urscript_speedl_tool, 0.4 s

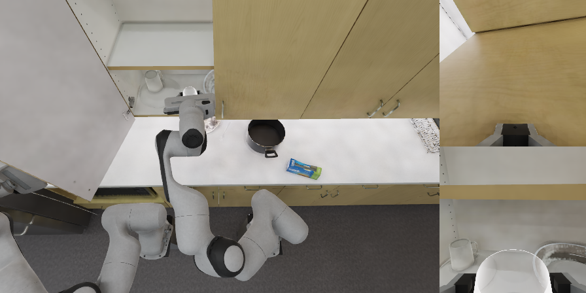R -120 655 606, -13 29 95, 99 0 14, 61. L -590 660 283, 79 22 57, 21 -97 9, 0. Camera 1230, 0 88 48, 100 -1 0

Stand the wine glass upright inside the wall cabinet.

speedl(in_tool([0.009, -0.029, 0.041, 0.00, 0.00, 0.00]), a=5) # right
rq_move(72) # right
speedl(in_tool([0.000, 0.000, 0.000, 0.00, 0.00, 0.00]), a=5) # left
rq_move(255) # left
